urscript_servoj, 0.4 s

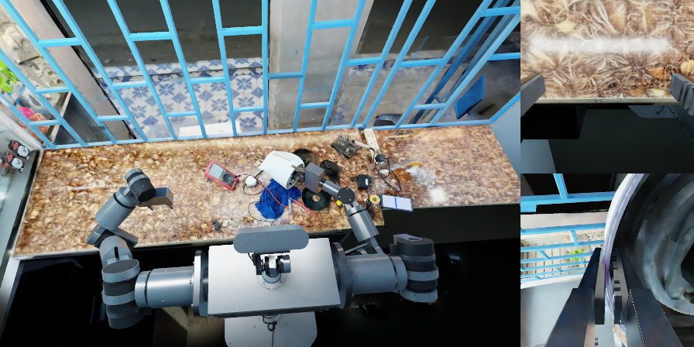R joints 118 -97 75 68 63 -34 -150, 544 -157 146, 66 73 -16, -15 -8 -99, 4. L joints -125 -58 131 -116 -52 117 -55, 370 447 176, -1 0 -100, 1 -100 0, 78. Camera -110 17 1332, 47 -1 -88, -6 -100 -2
servoj([2.0563, -1.7010, 1.3032, 1.1857, 1.1036, -0.5991, -2.6188]) # right
rq_move(242) # right
servoj([-2.1835, -1.0183, 2.2865, -2.0254, -0.9082, 2.0349, -0.9630]) # left
rq_move(2) # left

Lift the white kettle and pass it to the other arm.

servoj([2.0602, -1.6871, 1.2754, 1.2898, 0.9912, -0.6413, -2.4519]) # right
rq_move(255) # right
servoj([-2.1905, -1.0219, 2.2877, -2.0235, -0.9108, 2.0386, -0.9656]) # left
